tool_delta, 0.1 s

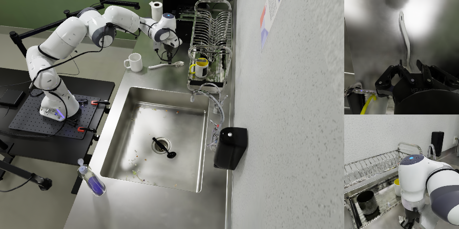R -18 1143 1257, 1 100 0, -2 0 100, 54. Camera 1194, 0 82 57, 100 0 0

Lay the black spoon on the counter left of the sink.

R511454475500501508499
